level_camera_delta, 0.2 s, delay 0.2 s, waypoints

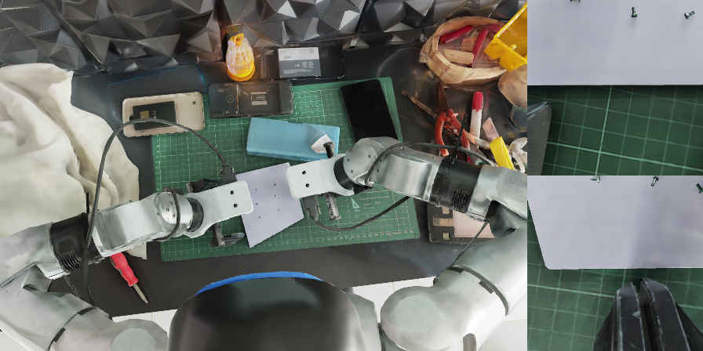R 72 674 120, -49 86 -13, -23 1 97, 0. L -55 674 88, 49 86 14, 27 0 -96, 75. Camera 685, 0 98 22, 100 0 0

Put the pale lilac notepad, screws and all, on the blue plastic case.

R495500498500499500500 L506501500499500501502
